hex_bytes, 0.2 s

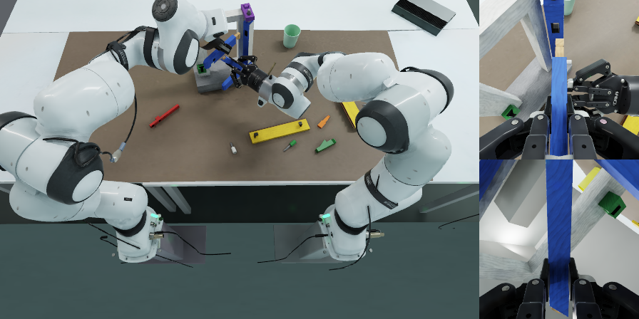R -36 828 768, -76 0 65, -51 62 -60, 20. L -55 730 740, 35 82 46, 78 3 -63, 17. Camera 1034, 0 92 40, 100 0 0

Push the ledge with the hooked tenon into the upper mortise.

800800800800800800FEC807800863807803809FEF
